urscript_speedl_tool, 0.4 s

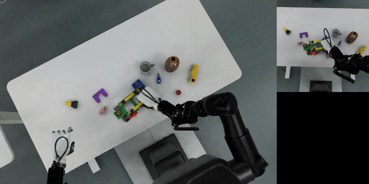R 17 1293 82, -50 77 -41, -63 0 78, 13, tips -66 138 177, -68 168 194, -65 125 143, -84 131 131, -103 137 120. L -290 1140 -76, 32 92 21, -14 -18 97, 46, tips 38 106 195, 40 184 209, 45 124 155, 66 127 146, 87 134 139. Camera 1395, 0 99 11, 100 0 0

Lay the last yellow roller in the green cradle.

speedl(in_tool([-0.004, 0.001, 0.005, 0.01, 0.06, 0.01]), a=5) # right
rq_move(255) # right
set_thumb([0.000, 0.000, 0.000]) # right
set_index([0.000, 0.000, 0.000]) # right
set_middle([0.000, 0.000, 0.000]) # right
set_ring([0.000, 0.000, 0.000]) # right
set_little([0.000, 0.000, 0.000]) # right
speedl(in_tool([0.000, 0.000, 0.000, 0.00, 0.00, 0.00]), a=5) # left
rq_move(119) # left
set_thumb([0.000, 0.000, 0.000]) # left
set_index([0.000, 0.000, 0.000]) # left
set_middle([0.000, 0.000, 0.000]) # left
set_ring([0.000, 0.000, 0.000]) # left
set_little([0.000, 0.000, 0.000]) # left
